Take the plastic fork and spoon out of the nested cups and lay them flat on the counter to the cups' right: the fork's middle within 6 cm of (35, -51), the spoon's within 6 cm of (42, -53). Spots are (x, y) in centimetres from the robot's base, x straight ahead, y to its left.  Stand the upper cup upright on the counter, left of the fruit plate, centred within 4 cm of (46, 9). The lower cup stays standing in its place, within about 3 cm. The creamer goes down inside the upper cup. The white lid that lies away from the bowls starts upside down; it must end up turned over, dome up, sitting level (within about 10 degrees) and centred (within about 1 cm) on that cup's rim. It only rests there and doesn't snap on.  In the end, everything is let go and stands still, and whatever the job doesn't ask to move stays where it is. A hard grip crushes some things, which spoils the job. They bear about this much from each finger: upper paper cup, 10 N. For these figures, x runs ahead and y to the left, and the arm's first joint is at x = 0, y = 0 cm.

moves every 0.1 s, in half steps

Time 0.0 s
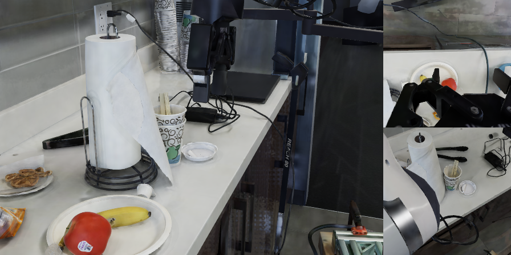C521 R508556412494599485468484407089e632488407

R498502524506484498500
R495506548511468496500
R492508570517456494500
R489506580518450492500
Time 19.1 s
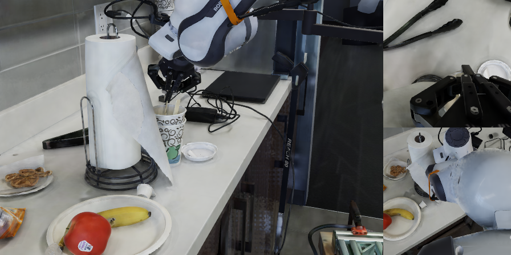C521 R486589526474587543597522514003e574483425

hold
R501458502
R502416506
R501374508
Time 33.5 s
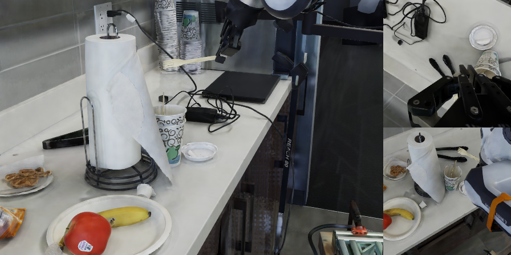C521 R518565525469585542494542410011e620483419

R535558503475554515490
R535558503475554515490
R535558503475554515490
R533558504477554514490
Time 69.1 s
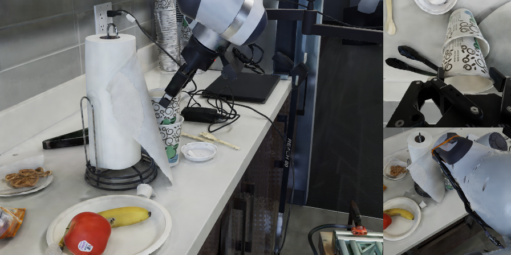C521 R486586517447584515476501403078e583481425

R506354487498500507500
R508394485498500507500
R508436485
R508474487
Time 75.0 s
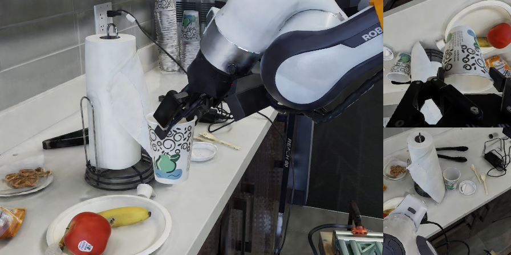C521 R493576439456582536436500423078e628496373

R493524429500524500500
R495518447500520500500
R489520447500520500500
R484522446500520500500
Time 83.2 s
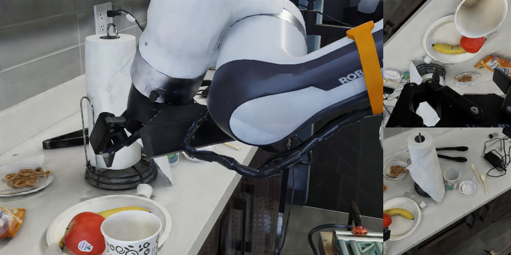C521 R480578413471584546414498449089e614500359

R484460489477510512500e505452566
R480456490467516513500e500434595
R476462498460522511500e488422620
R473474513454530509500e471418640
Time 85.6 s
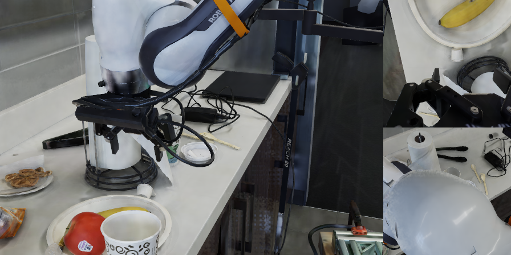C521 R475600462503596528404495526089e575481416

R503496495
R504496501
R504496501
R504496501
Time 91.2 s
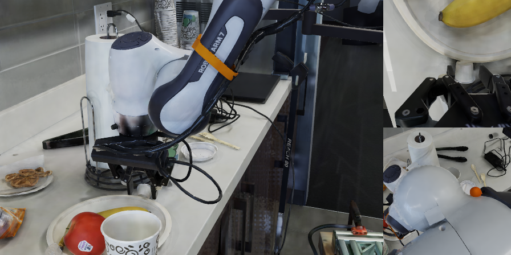C521 R476624469500597523402495520050e561487421

R501498497500500500460
R501498497500500500460
R501498497500500500460
R501498497500500500463
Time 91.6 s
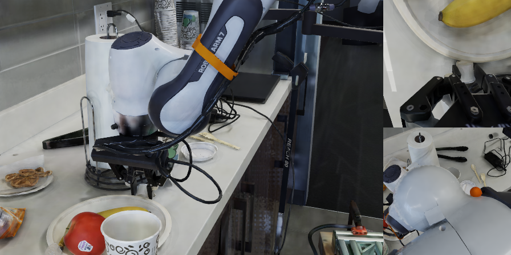C521 R476624469500597523402495520034e561487421

R501498497500500500466
R501498497500500500466
R501498497500500500466
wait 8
R502476499
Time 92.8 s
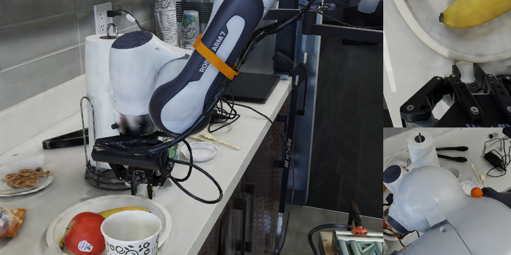C521 R476623469499597523402495520034e562486421

R501452497
R503426489499496498490
R503408478497490497490
R506392454494478496490
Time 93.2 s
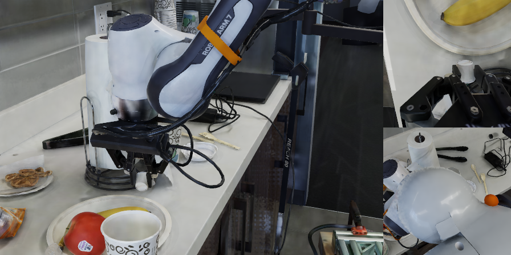C521 R476614467499597523402495517034e568484419

R507382434492468494490
R509388413490460495490
R511396401490456495490
R512424399490458495490
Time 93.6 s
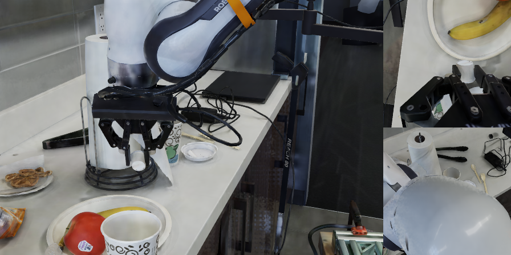C521 R476598454497598518400498498034e581480416

R514446403490460495490
R513466413492464494490
R510476416492466494490
R507480415492466494490
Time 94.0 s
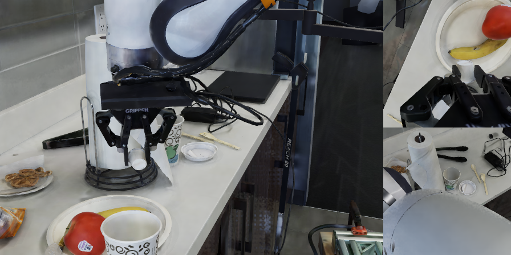C521 R477592441497599514402499481034e588479414

R506480418492466494490
R506478416492466494490
R505476414492466494490
R506476416492466494490
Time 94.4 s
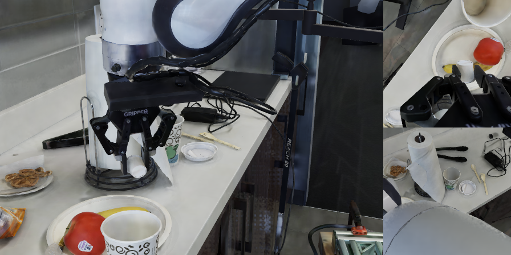C521 R478588426497600508407501462034e592479413

R505476414492466496490
R503476415492466496490
R501476422492468496490
R499482446494478496490
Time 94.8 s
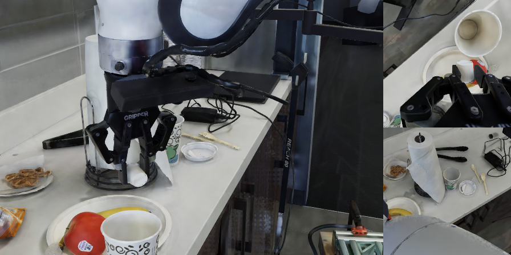C521 R479586412498600504415501447034e594479412

R495484455494482496490
R494484462497484497490
R492484465497484497490
R491486467497486497490
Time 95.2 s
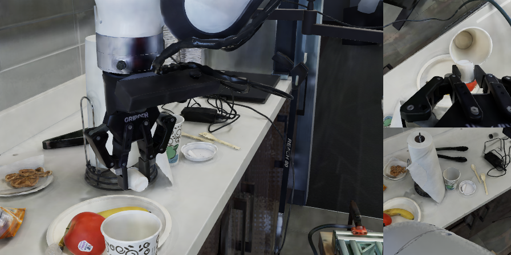C521 R480584406499600502420500440034e595479412

R490486472497488497490
R490488478497490497490
R489488480497492497490
R490488482497492499490
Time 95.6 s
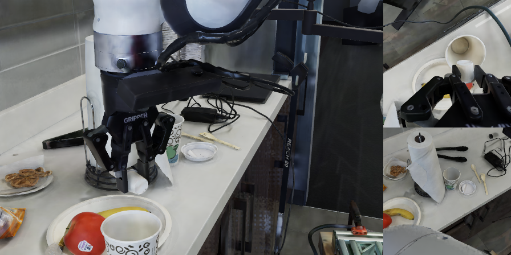C521 R480583402499600501423500436034e595479412

R490490482497494499490
R490490484497494499490
R490492489
R490492495
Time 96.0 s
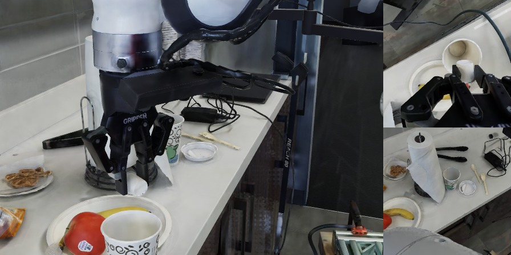C521 R480583400499600500425500434034e595479412

R491492499
R489492499
R489492499
R490494501
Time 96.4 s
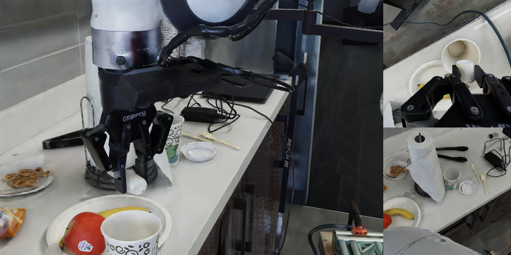C521 R480582399499600500426499433034e595479412

R492500501
R494504502
R494506502
R496506501
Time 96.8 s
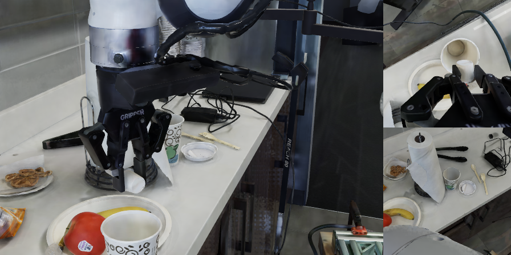C521 R479581399500600500426500433034e594479412

R497504503
hold
hold
hold
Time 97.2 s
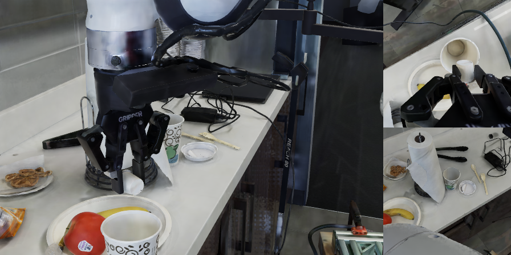C521 R479582399500600500426500433034e593479412

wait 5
R501528497
R503558497
R503584495
R501582496
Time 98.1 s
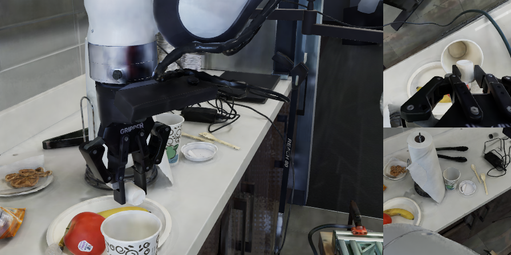C521 R479586399501600500426501433033e592479411

R499578496
R499566496
R497558497
R499550496
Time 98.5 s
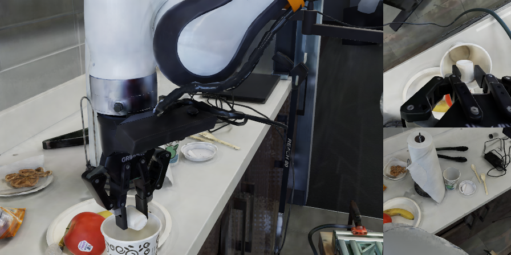C521 R480597399502600500426501433033e587479411

R499542496
R499536496
R497530497
R499528496
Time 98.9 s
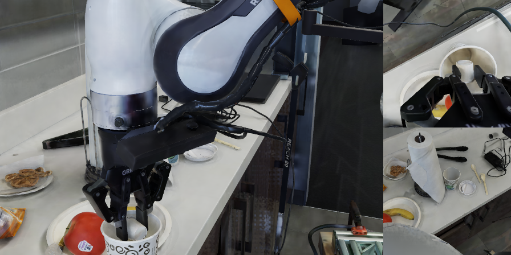C521 R480602399502600500426501433033e584479410

R499528498
R499528498
R499524498
R499518498
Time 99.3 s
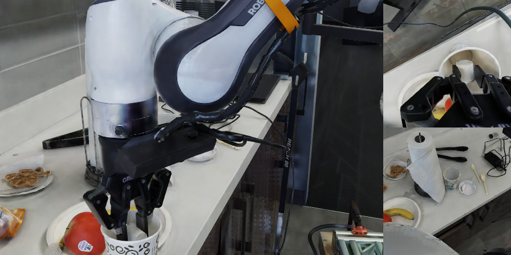C521 R480604399502600500426501433033e583480410

R499512498
R499508498
R499508498
R501506497
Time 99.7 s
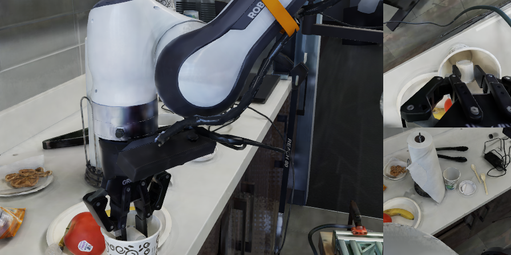C521 R479605399501600500426500433033e582480410

R501504497
hold
hold
hold
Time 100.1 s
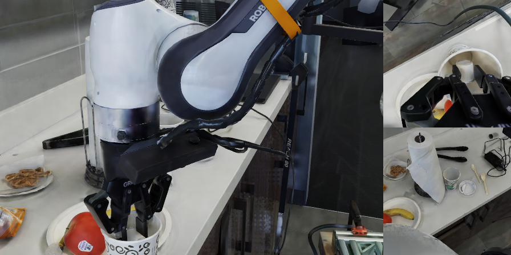C521 R479606399500600500426500433033e582480410

hold
R501498497500500500514
R501498497500500500505
R501498497500500500505
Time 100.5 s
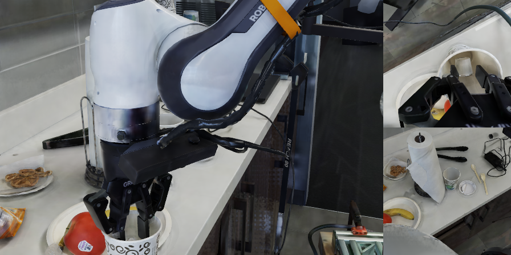C521 R479606399500600500426500433039e582480410

hold
hold
hold
hold
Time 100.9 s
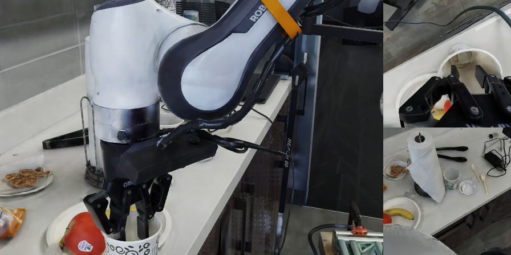C521 R479606399500600500426500433038e583480410

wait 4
R501456502
R501412502
R504378507502500499540
R508360512502500499540
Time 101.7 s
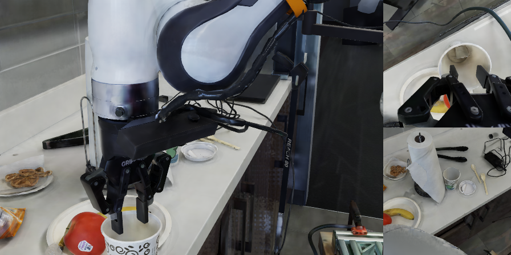C521 R479595399499600499426499433046e588479411

R521390537508500504540
R534426563513498508538
R538462576518496509529
R547484590520496510520
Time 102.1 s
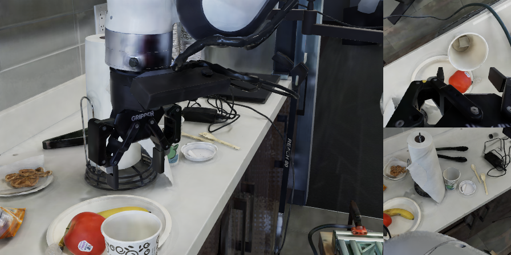C521 R482583405495600503426498433083e600479413

R550492597521496512511
R548492600522496514500
R548490600520494516500
R548488600521492518500
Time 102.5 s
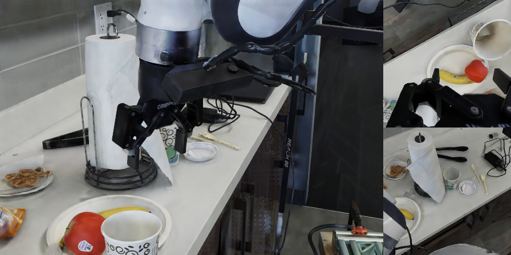C521 R489581418489599511426499433089e611481414

R546486599521492518500
R548486600523490518500
R548486600523490518500
R544486595522490516500
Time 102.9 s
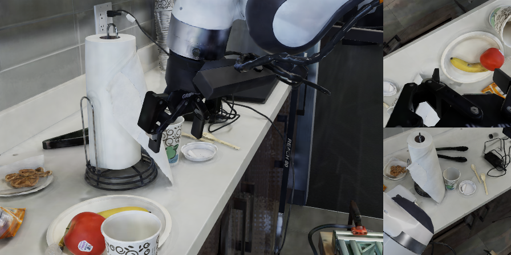C521 R495580431481596519427499432089e623484413

R535488573517492513500
R530490564516492509500
R524490558516492509500
R519490557515492508500
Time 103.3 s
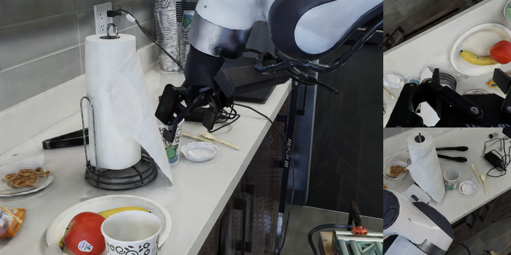C521 R499579438475594523428498431089e631488411

R518492553515492506500
R517492549513492506500
R513492544512494504500
R511492540512494504500
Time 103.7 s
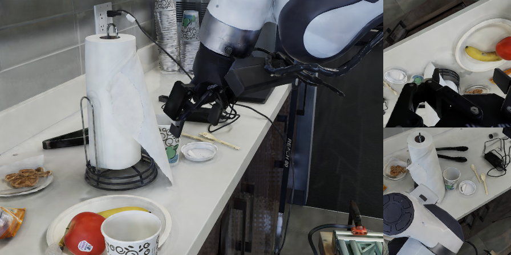C521 R502578442472593525428497430089e635490410

R509492539512494504500
R509492539513494502500
R509492539513494502500
R507494534511494501500e509506497
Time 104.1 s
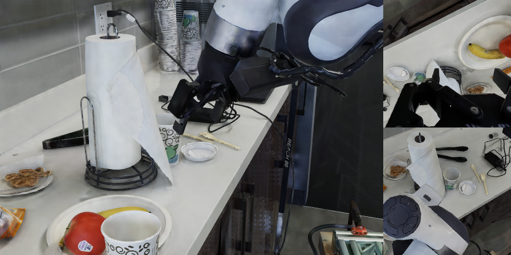C521 R503578445471592527429497430089e637491409

R506494530511494501500e508504499
R502494525508494499500
R500494519508494499500
R499494515508494499500
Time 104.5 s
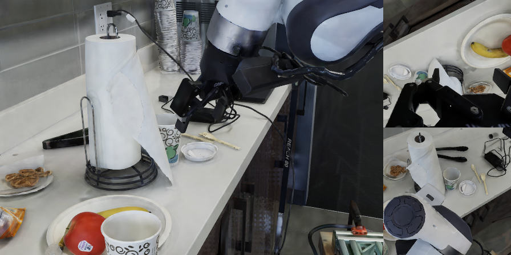C521 R504578447470591528429498430089e638491410

R498494513508494499500
R497496511506496500500
R499496509
R500498506
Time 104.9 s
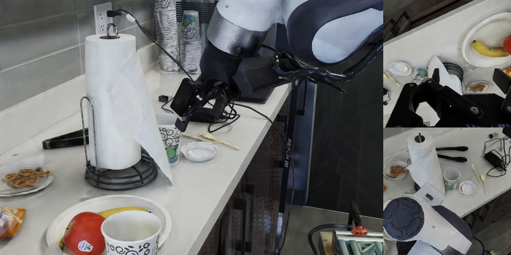C521 R503577448470591529430500428089e638491410

R500500506
R500500506
R499500504
hold
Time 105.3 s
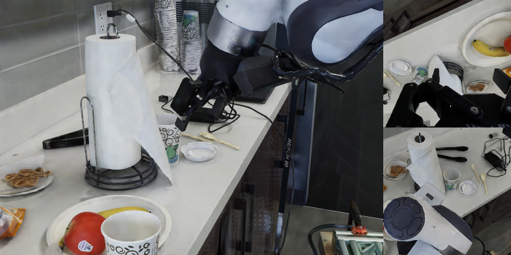C521 R503577448470591530430500428089e638491409

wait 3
Re498498501
R500502500497498499500e497498499
R499504498e496496499
R499508496493496498500e491494499
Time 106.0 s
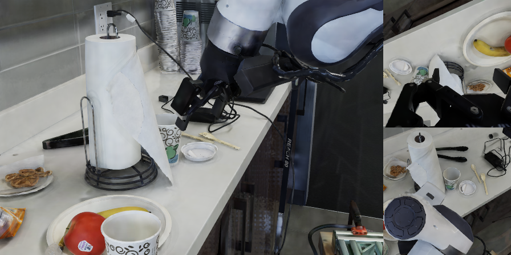C521 R503577449470591530431500428089e638491409

R498510494490494495500e487492498
R497514492487492494500e484490497
R496514493485492494500e480488496
R494514494484490495500e476486498
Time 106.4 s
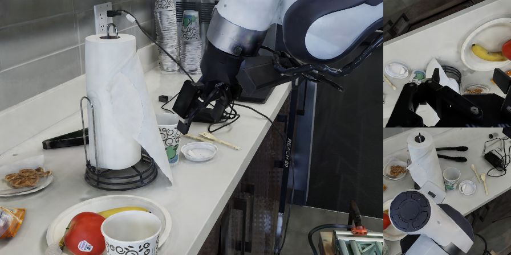C521 R504579448471593524434499425089e636491408

R490514495482490496500e472484497
R488514496480488496500e470482498
R484512497480486498500e466480499
R482512498478486499500e462480500
